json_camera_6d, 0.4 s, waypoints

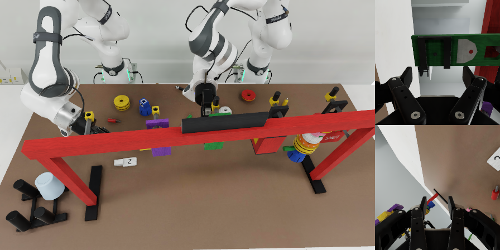R -240 74 814, 82 55 17, -12 -12 99, 41. L 61 10 719, -1 83 -57, 0 -57 -83, 76. Camera 876, 2 -58 -81
{"right": {"position": [-0.240, 0.074, 0.814], "rotation": [-0.559, 0.829, 0.030, -0.124, -0.119, 0.985], "gripper": 0.041}, "left": {"position": [0.061, 0.010, 0.719], "rotation": [1.000, 0.007, -0.006, -0.001, -0.565, -0.825], "gripper": 0.076}}

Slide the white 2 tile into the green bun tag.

{"right": {"position": [-0.301, 0.128, 0.907], "rotation": [-0.716, 0.525, 0.459, -0.134, -0.750, 0.648], "gripper": 0.042}, "left": {"position": [0.092, 0.027, 0.707], "rotation": [0.999, -0.026, 0.018, 0.000, -0.570, -0.821], "gripper": 0.075}}
